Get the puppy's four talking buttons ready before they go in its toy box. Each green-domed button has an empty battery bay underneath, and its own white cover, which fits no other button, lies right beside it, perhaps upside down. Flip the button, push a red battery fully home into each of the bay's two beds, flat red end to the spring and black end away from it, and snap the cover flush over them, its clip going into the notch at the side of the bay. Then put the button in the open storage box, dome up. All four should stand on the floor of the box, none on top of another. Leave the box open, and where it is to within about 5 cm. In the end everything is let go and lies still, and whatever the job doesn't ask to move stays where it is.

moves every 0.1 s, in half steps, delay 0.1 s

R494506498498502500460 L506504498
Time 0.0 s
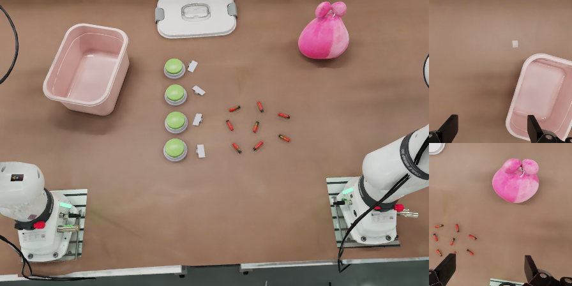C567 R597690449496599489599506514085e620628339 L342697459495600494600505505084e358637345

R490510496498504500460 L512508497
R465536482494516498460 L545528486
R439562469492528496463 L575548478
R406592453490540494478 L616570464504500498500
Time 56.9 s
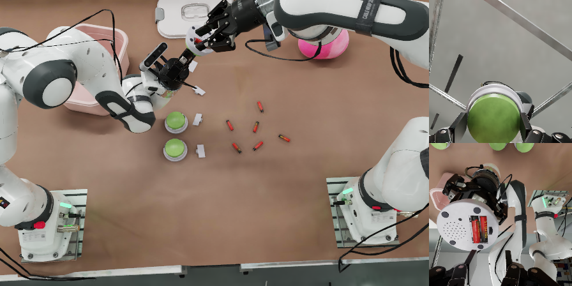C567 R488679392419558495507500400036e632627321 L488692402550414503459473413067e400658359

R498504502
R498504502
R498504502
R498504502
R498504502
R498504502
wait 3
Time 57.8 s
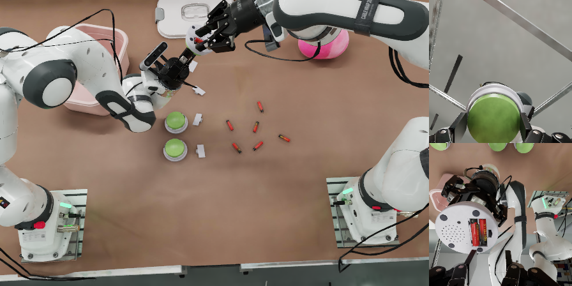C567 R488680392419559495507500400036e632627321 L488692402550414503458473413067e400658359

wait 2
R500500500
R502502500
R504506502
R506508502
R504512502
R502516500
R498520500
R496522500
R494522500
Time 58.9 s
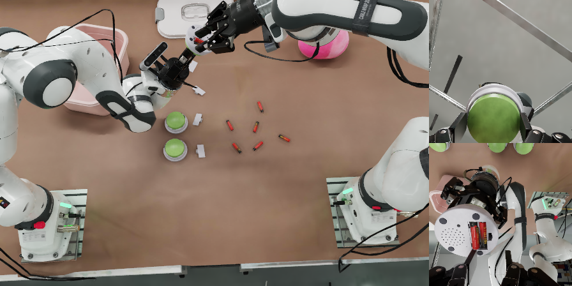C567 R488681393420559494507500400036e631627322 L488692402550413503458473413067e400658359

R492522500
R490520498
R488520495
R488520495
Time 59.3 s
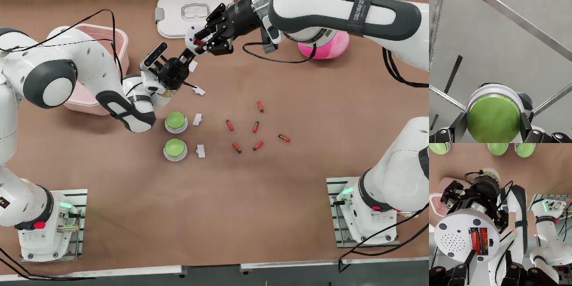C567 R487684393420560494507500400036e630627322 L488692402550413503458473413067e400658359

R488520495
R490516494
R492514494
R492512494 L500498498
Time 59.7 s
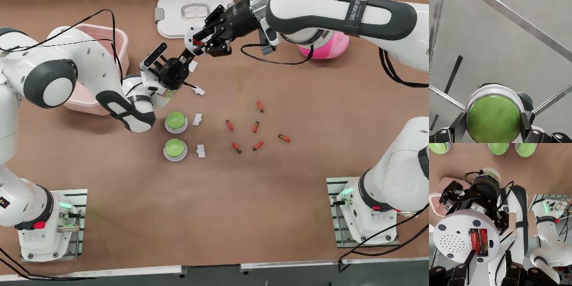C567 R486685393420560495507500400036e629626323 L488693402550413503459473413067e400659359

R494510494 L500498498
R494510494 L500498498
R494510494 L500498498
R496510494 L502498498
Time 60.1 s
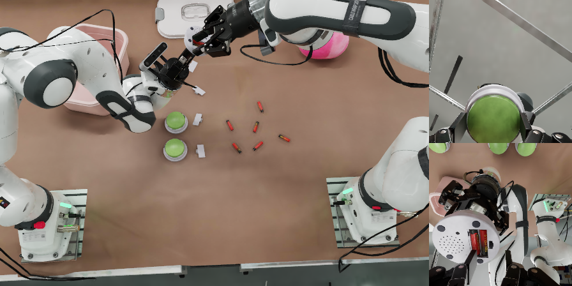C567 R486685393420559495507500400036e629626323 L488692402550413503458473413067e400659359

R498508496
R500508494 L502498498
R500506494 L502498496
R500506494 L502498496
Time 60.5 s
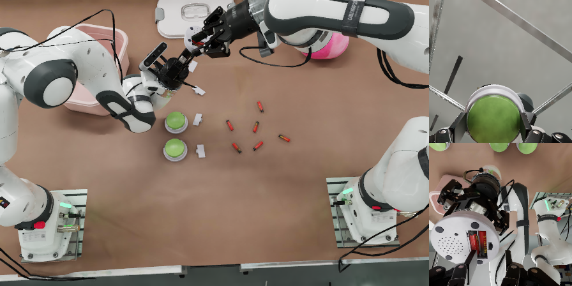C567 R485686393419558495506501400036e628626323 L488693402550413503458473413067e400659359

R500506494 L502498496
R500506494 L502496496
R502506494 L502496496
R502506494 L502496496
R502506494 L502498496
R502506494 L502498496
R506496494 L502496496
R512486495 L502496496
R522474495 L488480495500500504490
R534462496 L474462495500500506490
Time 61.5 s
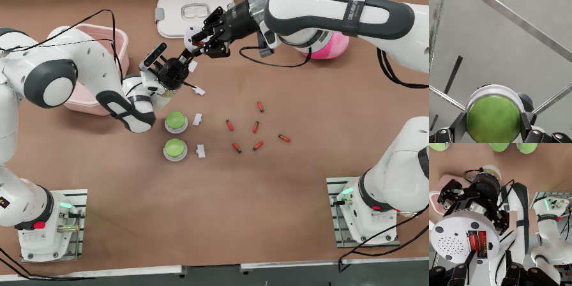C567 R485686393419558495506501400036e629627323 L488692402550413503458473413067e399658359

R558448499 L440426493499500512490
R580440502 L408396494499500518490
R582466512502498492528 L380376494497498524490
R573494518507496486528 L364368493497498528490
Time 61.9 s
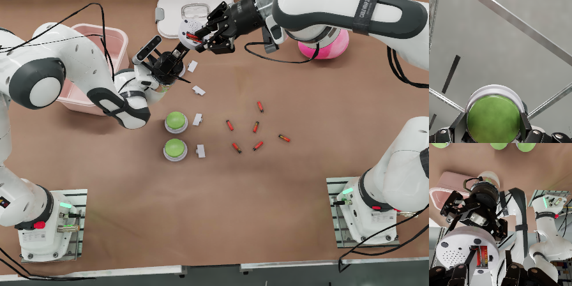C567 R489680393418557495508501400037e632627322 L483683402552414502458473413067e394651353

R550558532515490475527 L371386486497498522490
R528604545522486465515 L393416483495498522490
R505638560528478457500 L431462483495498516490
R490658576530474453500 L461496488495498512490
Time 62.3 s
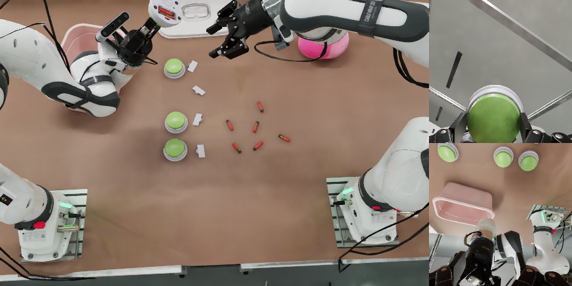C567 R495689395424565494514507401064e632627322 L467663401558419502461470413067e378635337

R482666587530472451500 L480516495496498508490
R475662597530470451500 L490526504496500508490
R471656603530468453500 L492524508496500506490
R469652605528466453500 L492520508
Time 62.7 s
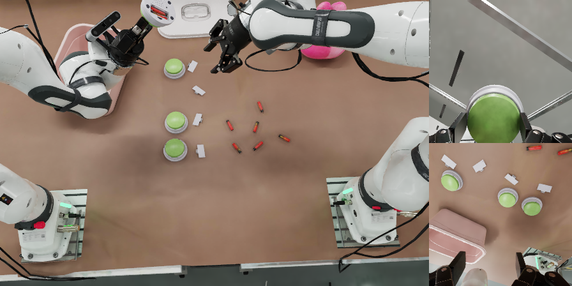C567 R494716402443582494532515406064e616627330 L465661399560420503462468413067e374632331

R467650605526466453500 L492520508
R467650603524464453500 L492516508
R467652601520464455500 L492512508
R469652599516462453500 L494508506
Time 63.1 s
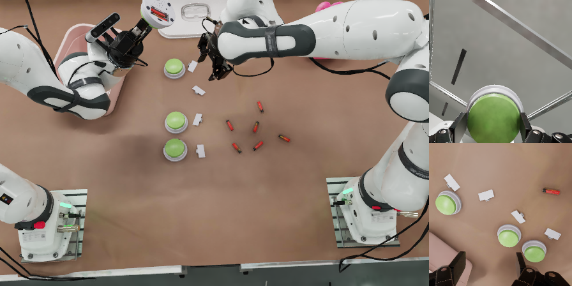C567 R490743412465594497552517416064e596634342 L464663400562421504463467413067e374632331

R471652601512462453500 L498504502
R471648601510462452500
R475644595508468460500
R480642589508474466500
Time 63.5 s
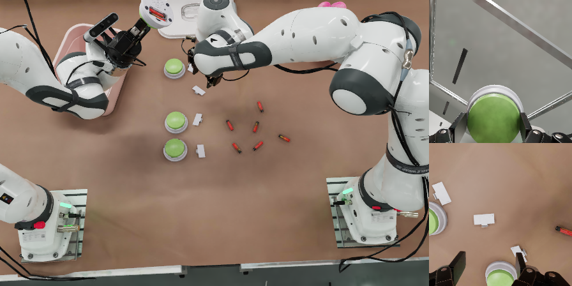C567 R487768420488599497571507430064e577648352 L463664400562422504463466413067e373632332

R488606576507484478500
R495572562505492484500
R501524552504498492500
R504488546504500494500
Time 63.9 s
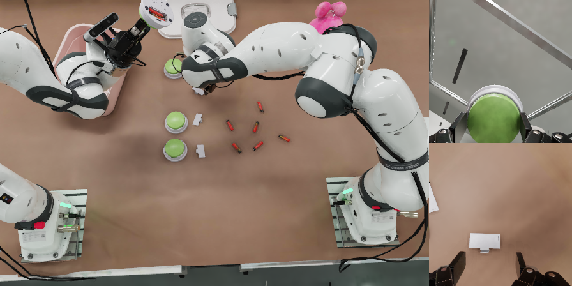C567 R484790424498600498578500437064e566663359 L463664400562422504463466413067e373632332

R508470542
R510466541
R514470537
R516474535
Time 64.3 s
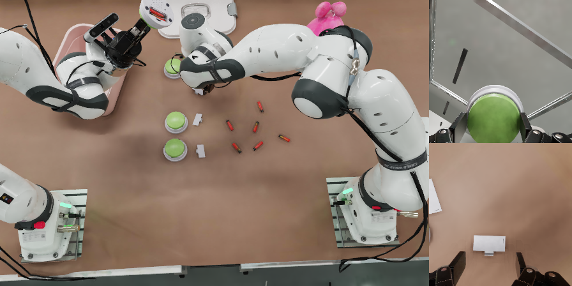C567 R483790426499600499579500438064e564666360 L463664400562422504463466414067e373632332

R513478529
R507484516
R502490504
R498496494
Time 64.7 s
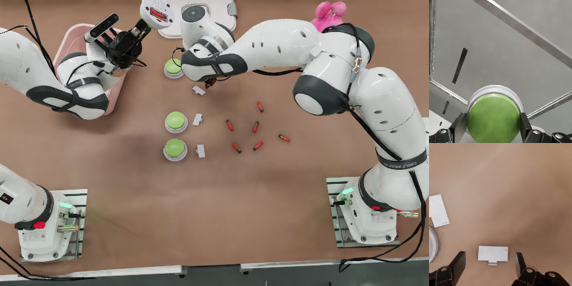C567 R485787431500600500578500438064e566666361 L463664400562422504463466414067e373632332

R496500492
R498502492
hold
hold
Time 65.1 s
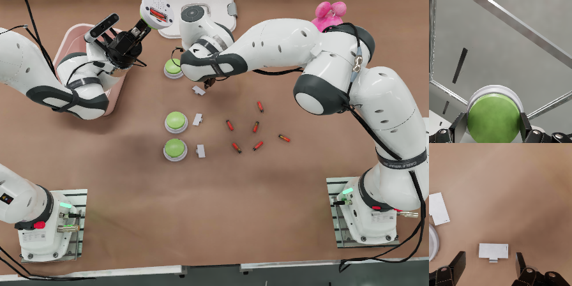C567 R484787430500600500578500437064e566666362 L463664400562422504463466414067e373632332

R504500500
R504500500
R504500500
R504500500
R504500500
R504500500
R504500500
R504500500
R504512500
R502522498
R500542498
R494558498
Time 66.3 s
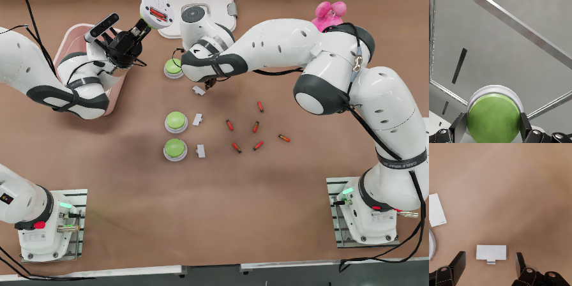C567 R485788430501600499578499437064e566666362 L463664400562422504463466414067e374632332

R490560502
R486556503
R484546505
R482534507
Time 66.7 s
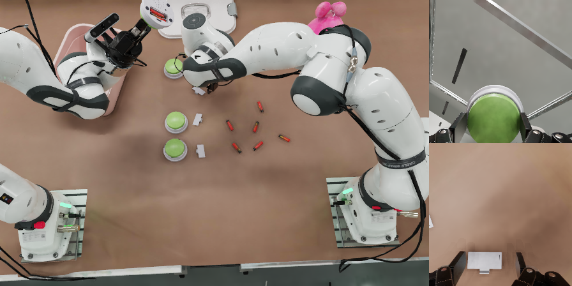C567 R487794429502600499578498437064e565668362 L463664400562422504463466414067e374632332

R480522507
R480516507
R478512507
R478512507
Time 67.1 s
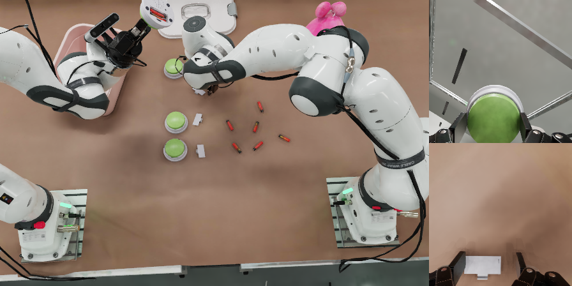C567 R487796429503600499578497437064e564669363 L463664400562422504463466413067e374632332

R478512507
R480512507
R482512505
R484510505
R488508505
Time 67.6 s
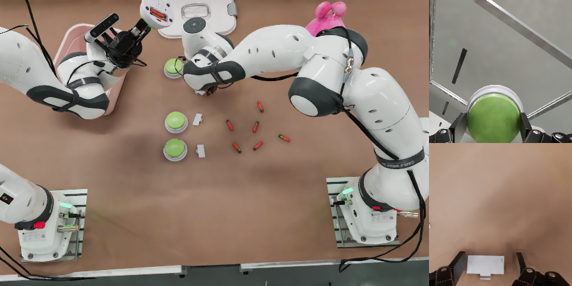C567 R486797429501600500578499437064e564670363 L463664400562422504463466413067e374632332

R492502506
R496500504
hold
hold
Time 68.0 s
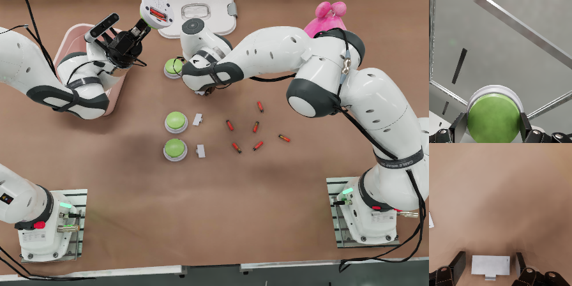C567 R484798430501600501578500437064e563671363 L463664400562422504463466413067e374632332

R504498498
R504498498
R502498496
R502498496
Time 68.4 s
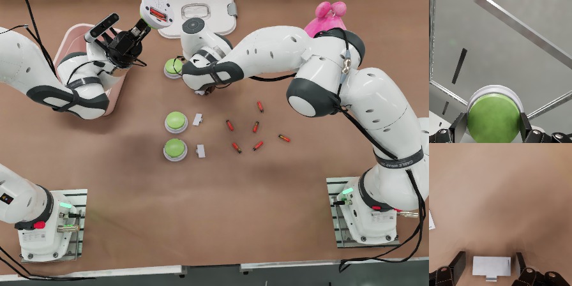C567 R484798430500600501578500437064e563671363 L463664400562422504463466413067e374632332

R502498494
R502498496
R502498496
R502498496
R504498496
R504498496498500500460
R504498498498500500460
R502496498498500500460
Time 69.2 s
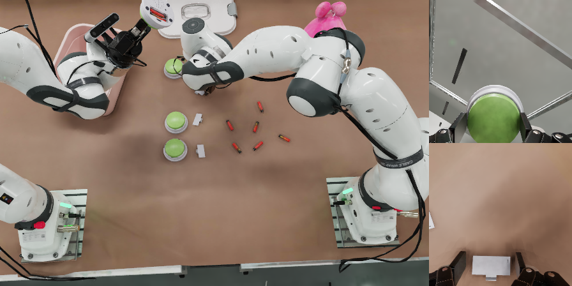C567 R484798430500600500578500437056e563671363 L463664400562422504463466413067e374632332

R502498496498500500460
R502498496500500500460
R500498498500500502460
R500488498
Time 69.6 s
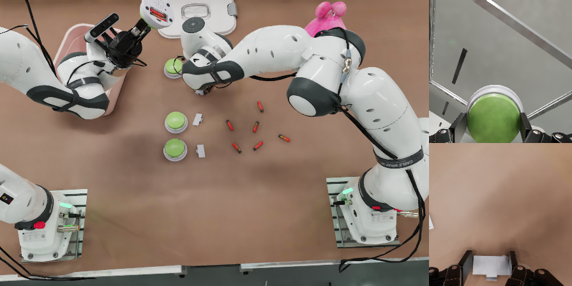C567 R484798430501600500578499437048e563671363 L463664400562422504463466413067e374632332

R500478498
R500442498
R502410496
R508378492498486500490
R517358489498472502490
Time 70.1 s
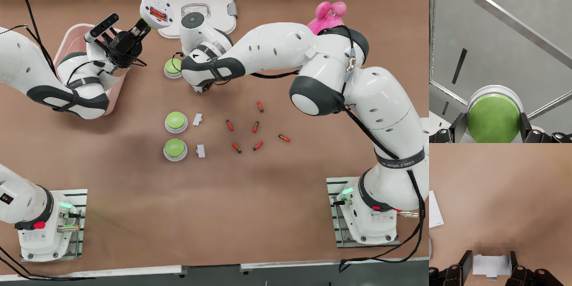C567 R483791430500600500578500437048e565668363 L463664400562422504463466413067e374632332

R527360485500448504490
R537368484500430506490
R547380482502416504490
R553386483504408504490
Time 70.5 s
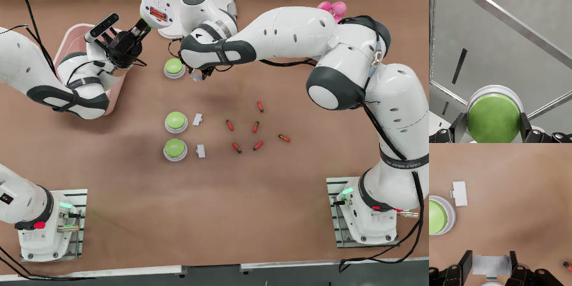C567 R484770428496600497591502458048e572657360 L463664400562422504463466413067e374632332

R553388485506404506490 L502502496492510502490
R553388485506402506490 L502504492484520501490
R555386487508400506490 L505510488464544500490
R553384487510400506490 L507514482448566499490
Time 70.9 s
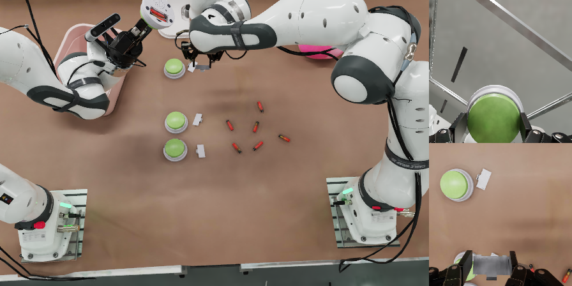C567 R489752426492600494600508506048e582647357 L464664400562422504458463417067e374632332

R551386488510402508490 L509522478432584499490
R549386486512404509490 L511526475422596498490
R545390486512408511490 L511530471416604498490
R541392484510410510490 L510530468414606496490
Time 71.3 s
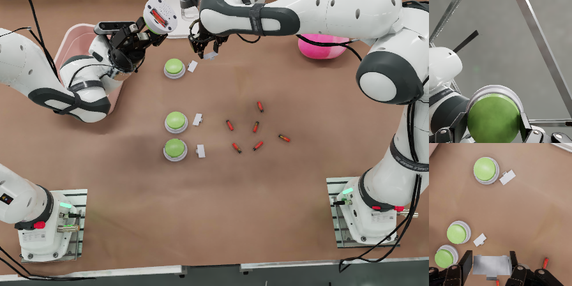C567 R495733424490599493583512554048e591640353 L466666397563422504431442457067e374633332

R537396480507416512490 L509530470412606496490
R531398479507422512490 L509528472412606496490
R525400479507428512490 L511528477412608494490
R519402477507434512490 L513526479412608490490
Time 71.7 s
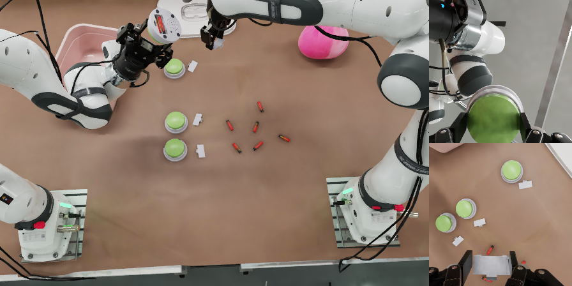C567 R500716421487599492552513585048e598635348 L468669393564423503425439526067e376633333

R513404477507440514490 L517526487415608486490
R509404476507446514490 L520528491415608484490
R505404478505452514490 L526530501419610480490
R501406478505458512490 L530528509421612476490
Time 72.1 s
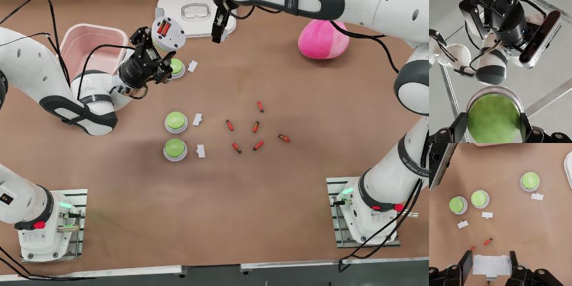C567 R502702416484598492522512597048e603631342 L471673389560420503453468583067e380635337

R497406480505462512490 L535526522425616470490
R495408480505464512490 L539526532428618466490
R495410480505466512490 L542526540434622461490
R495410478505468512490 L544526544438624457490
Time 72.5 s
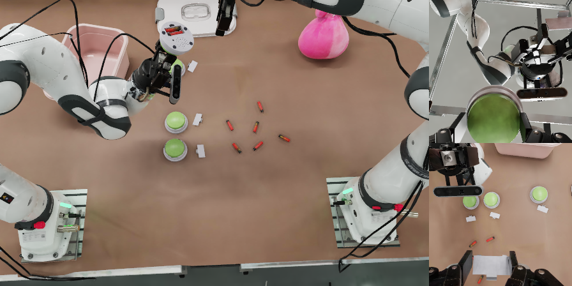C567 R503688411480598491502510599048e606630338 L476676389551414503508508599067e386642347

R495410480505470512490 L544526546446626455490e536620628
R495410480505470512490 L544528548452630454490e530632626
R495408480507466514490 L542526548460632452490
R497406482507464514490 L536524552466634450490
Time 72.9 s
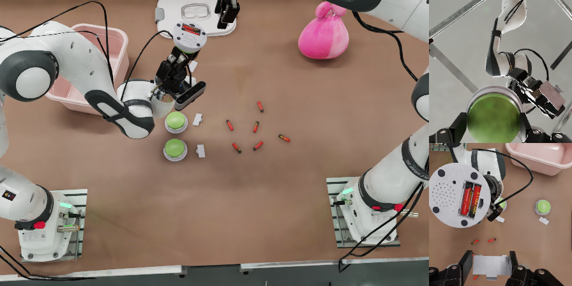C567 R503676406477597490485507599048e608629336 L484679393535406503568527568067e393656361

R497410484509462514490 L534524546476628453490
R497416486509460514490 L532522542482622455490
R484460493508470510490 L522518535490596463490
R472502501504482508490 L515512529495574470490e512608543
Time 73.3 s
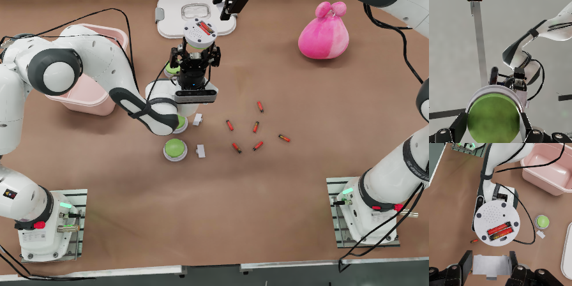C567 R503663402473596489466501594048e609628334 L491683399516401503598516510067e398674372

R460544506502490504490 L505506518501546478490e503574530
R451568510 L497500514505526486490
R447576513 L493496512504514492490
R451576516 L492492510504510496490
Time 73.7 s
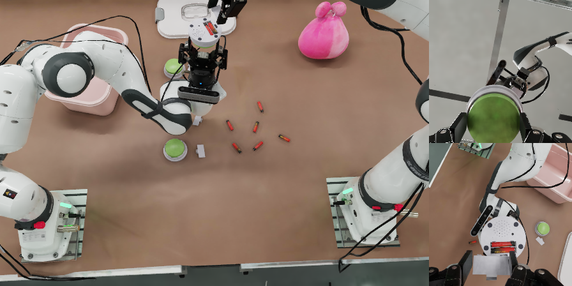C567 R499667400473595488460500592048e609629334 L493685401506400503599506487067e401684375

R463554516 L490492506504508496490
R475530517 L492492504504508496490
R485512515 L492494506502506498490
R487504515 L496500506
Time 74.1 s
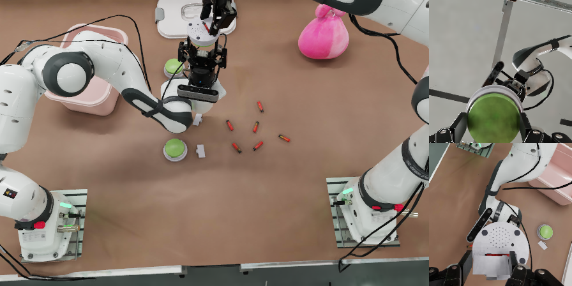C567 R495674400473595487460501592048e607629335 L492684401504400501599504484067e400685376

R489502515 L502502504
R489502515 L506504500
R491504514 L508502498
R496506510 L506500496
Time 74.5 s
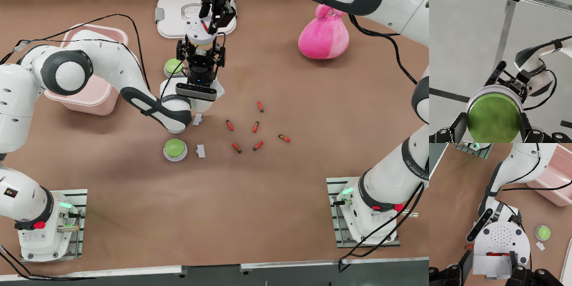C567 R494674401472595488460499592048e607629335 L491684402504400501599504483067e399686377

R498506508 L504498498
R500504506
R500502504
hold
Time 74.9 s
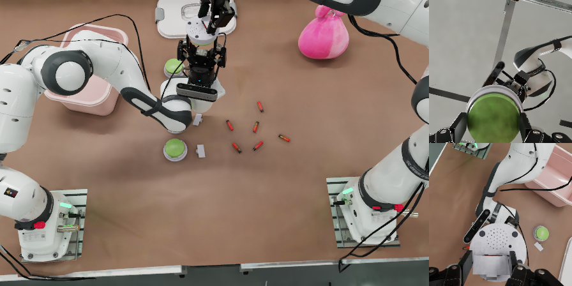C567 R494675402471595489460499592048e607629335 L492684402504400501598504483067e399686377

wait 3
R500498504498500500490
R498500506496500502490
R498502510494500502490
R495504512490500504490
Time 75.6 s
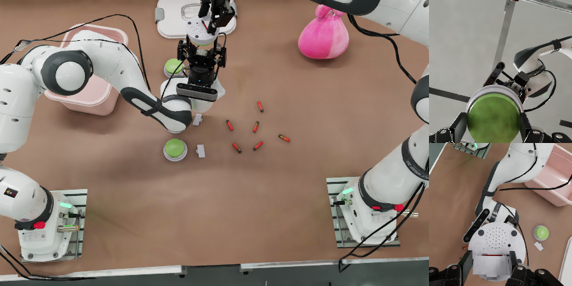C567 R494675402471595489460499592048e607629336 L492684402504400501598504483067e399686377

R494502508490500504490
R492498504490500504490
R492496500492498504490
R492494498494498504490
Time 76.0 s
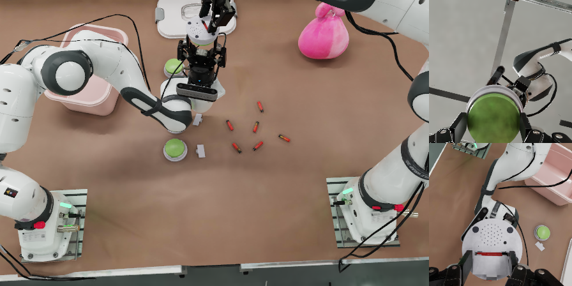C567 R494677404471595487461501592048e606630337 L492684402504400501598504483067e399686377

R494496496494498504490
R494498496494500504490
R494502496494500504490
R494504496
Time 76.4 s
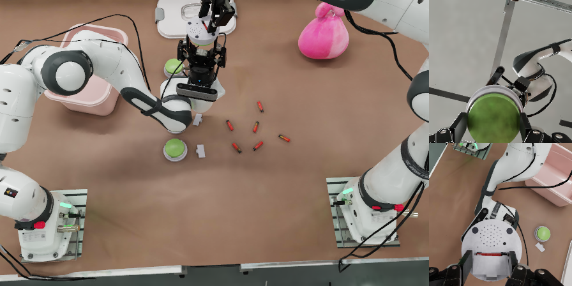C567 R494677404470595486460501592048e606630337 L492684402504400501598504483067e399686377

R494506496
R494506496
R496504496
R496502496
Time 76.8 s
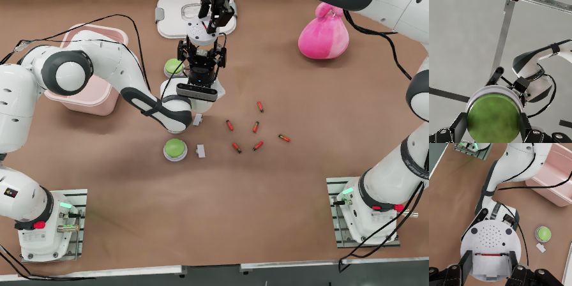C567 R494678404470594486460501592048e606630338 L492684402505400501598504483067e399686377

R496502494
R496500494
R496500494
R498502496
hold
